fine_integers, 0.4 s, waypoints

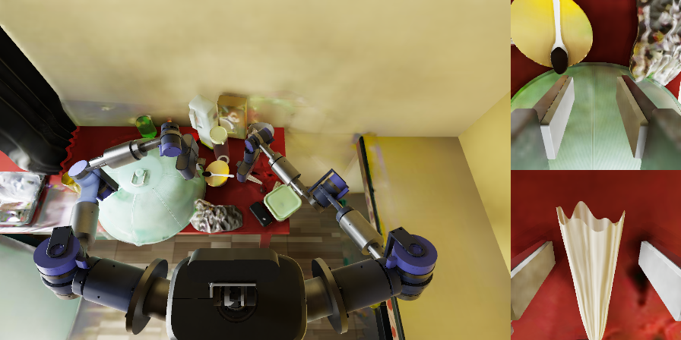R 550 -6 17, 4 6 -100, 88 -47 1, 61. L 470 199 213, -2 -14 -99, -100 4 1, 30. Camera -92 -32 1332, 46 -1 -89, 0 -100 1
54983,-639,1679,-26593,-16061,-1021,6084,46976,19938,21332,20946,-21875,1390,3036

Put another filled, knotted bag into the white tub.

54901,-597,1618,-26592,-16053,-1007,0,46975,19936,21324,20945,-21879,1385,3034
